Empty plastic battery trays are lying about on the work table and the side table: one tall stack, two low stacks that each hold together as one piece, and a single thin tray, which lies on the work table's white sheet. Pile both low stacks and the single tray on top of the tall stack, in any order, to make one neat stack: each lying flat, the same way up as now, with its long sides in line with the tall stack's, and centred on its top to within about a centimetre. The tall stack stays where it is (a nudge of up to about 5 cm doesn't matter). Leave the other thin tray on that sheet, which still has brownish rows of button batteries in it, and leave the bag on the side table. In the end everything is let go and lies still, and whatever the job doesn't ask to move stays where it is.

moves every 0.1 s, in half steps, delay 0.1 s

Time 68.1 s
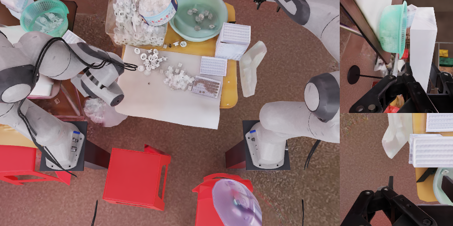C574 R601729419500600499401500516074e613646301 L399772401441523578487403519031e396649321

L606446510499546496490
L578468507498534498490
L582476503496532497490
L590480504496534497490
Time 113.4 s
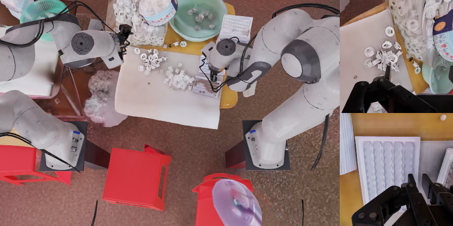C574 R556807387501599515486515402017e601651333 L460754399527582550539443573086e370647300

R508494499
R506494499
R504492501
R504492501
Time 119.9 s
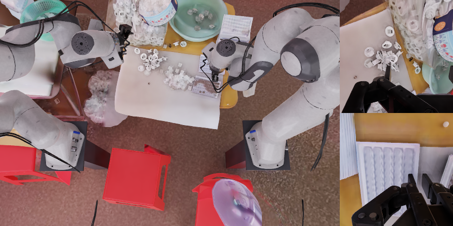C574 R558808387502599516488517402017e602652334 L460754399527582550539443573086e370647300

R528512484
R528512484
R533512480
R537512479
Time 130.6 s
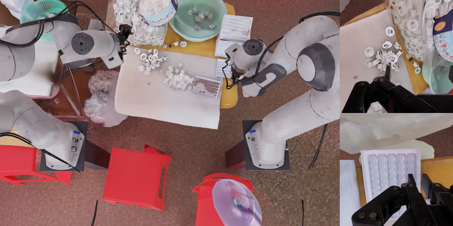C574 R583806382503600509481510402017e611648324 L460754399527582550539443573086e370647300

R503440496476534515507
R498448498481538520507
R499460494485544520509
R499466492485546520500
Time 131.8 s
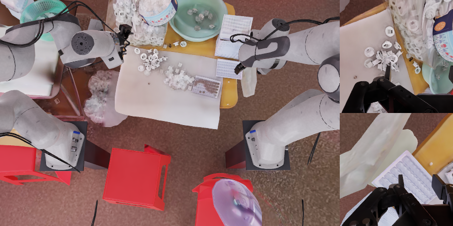C574 R587796385480598494424480439048e622646315 L460754399527582550539443573086e370647300

R486490500487552522517
R486494500487552522510
R486498502487552520517
R488502502489550521509
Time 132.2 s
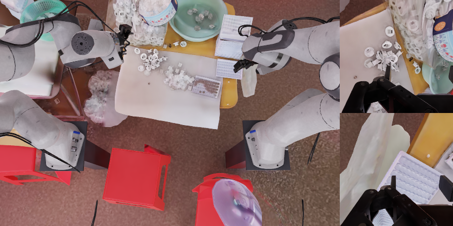C574 R588796386469595495412470462068e623647315 L460754399527582550539443573086e370647300

R488506502489546519514
R492506503492542515507
R493508505494536513510
R495508507494532511505
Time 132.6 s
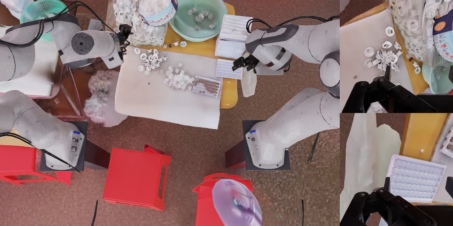C574 R587797386461592498409461487084e623647317 L460754399527582550539443573086e370647300

R497514508497526510500
R499518510499522508500
R499518510499514506500
R499518508499512504500
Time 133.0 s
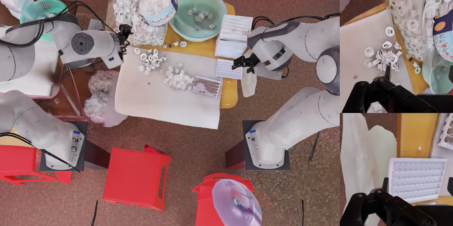C574 R587799386456590501410456501087e621647320 L460754399527582550539443573086e370647300

R497518508499510504500
R495516507501510506500
R493516505501510506500
R491514505499508506500
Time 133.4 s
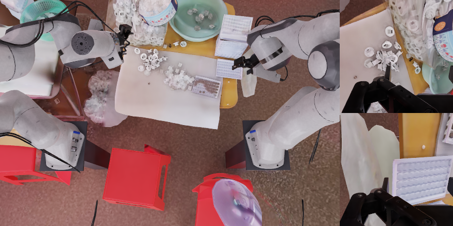C574 R587802386456590504411456508087e617647323 L460754399527582550539443573086e370647300

R489508505499504506500
R489502505501502506500
R487498504501500506500
R488496502503500506500
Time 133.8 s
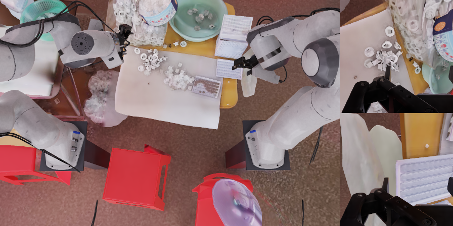C574 R588804387456590504411456512087e614648326 L460754399527582550539443573086e370647300

R486496502503498506500
R486496500503498506500
R488496500501498506500
R488496500501498506500
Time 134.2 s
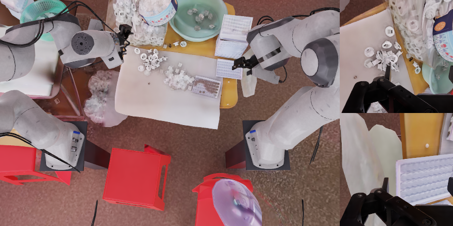C574 R588804387456590505411456512087e614648326 L460754399527582550539443573086e370647300

R488494500501498506500
R488494502501498506500
R488494500501498506500
R488494500501498506500
R488496500501498506500
R488496500501498506500
R488500500501498506500
R486504498501500506500
R486508498501500506500
R486512498501500506500
R486512500503498506500
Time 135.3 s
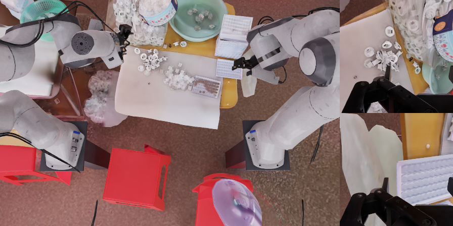C574 R588805387456590505411456513087e613648327 L460754399527582550539443573086e370647300

R488514500503498506500
R486514500
R486514500
R484512502
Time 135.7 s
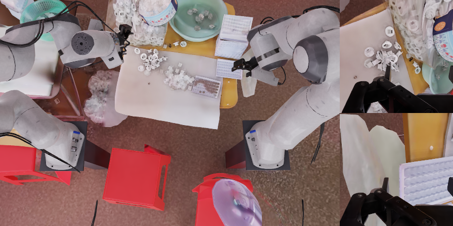C574 R588807386455589505412455513087e610649329 L460754399527582550539443573086e370647300

R479510503
R477510503501498506500
R475508503503498506500
R475510503503498506500
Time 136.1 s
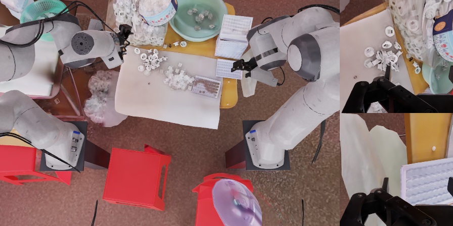C574 R587809386455589505412455513087e607650331 L460754399527582550539443573086e370647300

R475508503503498506500
R475508503503498506500
R475506503503498508500
R473506502503498508500
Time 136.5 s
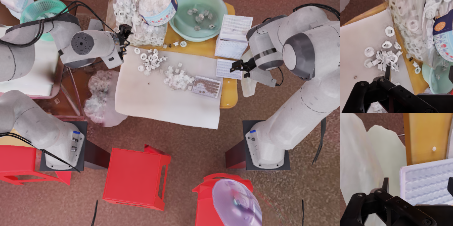C574 R586811386454589505412454513087e604651333 L460754399527582550539443573086e370647300

R473506502503498510500
R473504502503498510500
R475504503503498510500
R475504503505498509500
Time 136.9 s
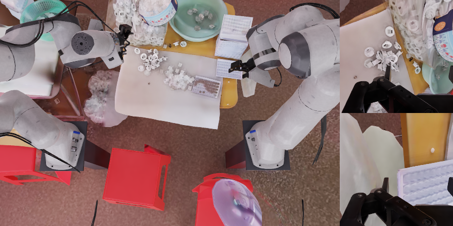C574 R584812386451587505414451513087e602652335 L460754399527582550539443573086e370647300

R475502505505498511500
R479502503505498509500
R483500504503500506500
R485498504503500506500
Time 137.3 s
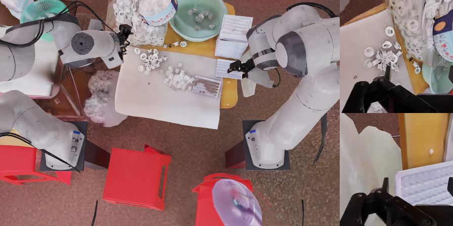C574 R583812386450587505414450512087e601652336 L460754399527582550539443573086e370647300

R485496504503500506500
R483496504503500506500
R485496504503500506500
R486496502503500506500
R486496502503500506500
R486496502503500506500
R486496502503500506500
R486496502503500506500
R488496502503500505500
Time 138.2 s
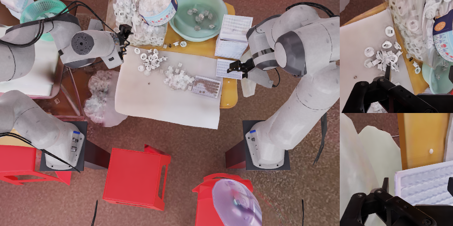C574 R583813387449586505415449512087e600653336 L460754399527582550539443573086e370647300

R494496503
R496496501
R498496502
hold
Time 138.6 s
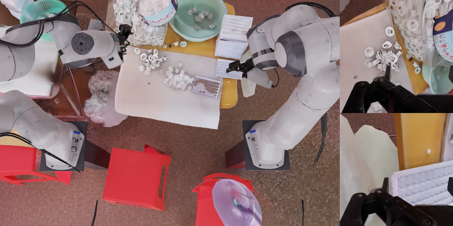C574 R582812387449586506415448512087e600653336 L460754399527582550539443573086e370647300

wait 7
R496496499501500506500
R496494499503500510500
R496494499502500514500
R500494500502500514500
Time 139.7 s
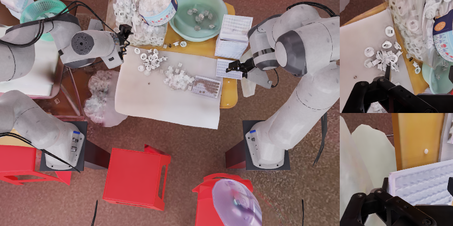C574 R581812387446584507417445511087e601653337 L460754399527582550539443573086e370647300

R500494498502500516500
R503496496502500516500
R505498495500500516500
R507500495500500514500
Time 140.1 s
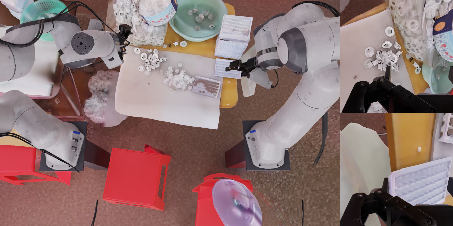C574 R579810388438578508422438510087e603653338 L460754399527582550539443573086e370647300

R507502493500500512500
R507504491499500510500
R509506491
R509508491
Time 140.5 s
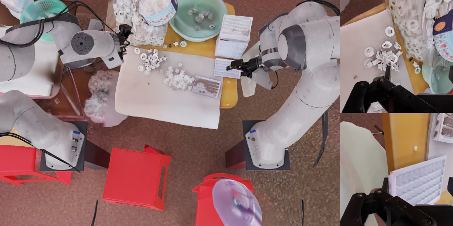C574 R579809388433573509427432509087e603653339 L460754399527582550539443573086e370647300

R509508491
R507508491
R507508493
R509508493
R509508493
R509508493
R509508493
R509508493
R507508493
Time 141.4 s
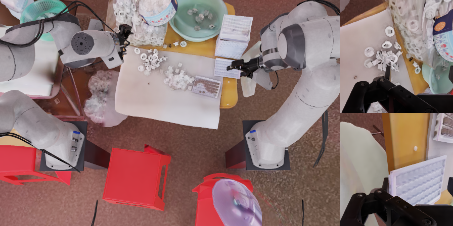C574 R579809388432573509428431510087e603653340 L460754399527582550539443573086e370647300

R505506493
R501504494
R499502494
R499502496
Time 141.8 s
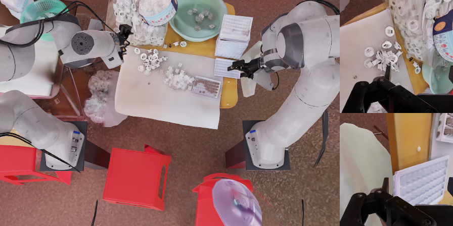C574 R580810388432573509428432511087e603654340 L460754399527582550539443573086e370647300

R499502496
R499500496
R499500496
R499500496
R499500496
R499500496
R499500496
R499500496
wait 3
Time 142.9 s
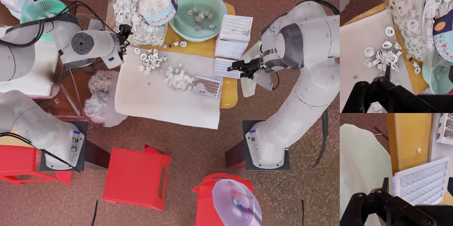C574 R580810387432573508427432510087e603654340 L460754399527582550539443573086e370647300

hold
R500498500
R498494500
R498492500
R496488501
R496484501
R495480503
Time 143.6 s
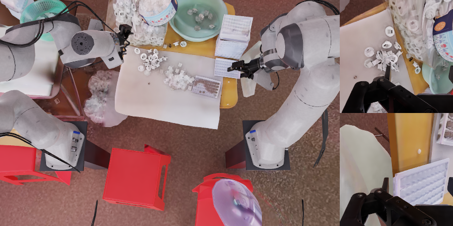C574 R580810387432573507427432509087e603654340 L460754399527582550539443573086e370647300

R495476503
R497474504
R498474502
R498474500
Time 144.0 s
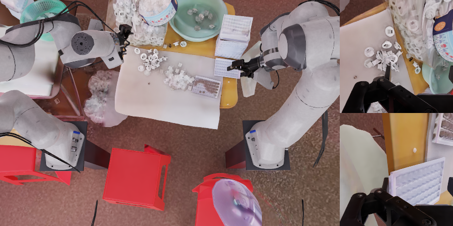C574 R579808387432573507428432509087e604653339 L460754399527582550539443573086e370647300

R496474497
R496474497
R494472497
R494472497
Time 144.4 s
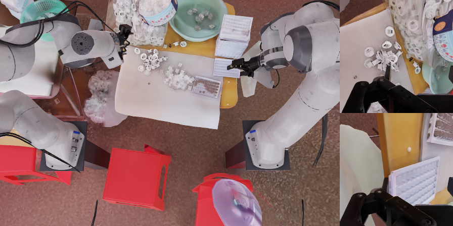C574 R579806387432573507428432509087e606652336 L460754399527582550539443573086e370647300

R492470497
R492468497
R490466497
R490464497
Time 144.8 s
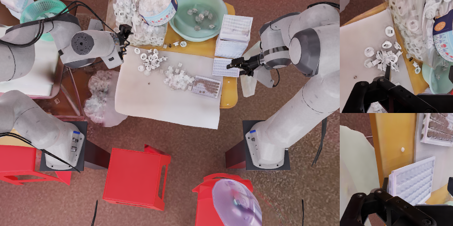C574 R578803387432573507428432509087e609650333 L460754399527582550539443573086e370647300

R488464498
R488464498
R486464498
R484464498
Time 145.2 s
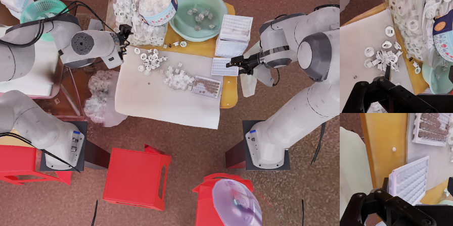C574 R576799387432573507428432510087e614649328 L460754399527582550539443573086e370647300

R482464498
R482464498
R482464498
R482466498
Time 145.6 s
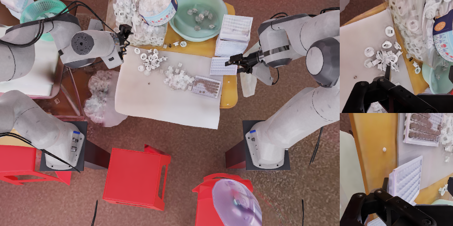C574 R574795387432573507428431510087e618648324 L460754399527582550539443573086e370647300

R482466498
R482468500
R482472500
R484474500
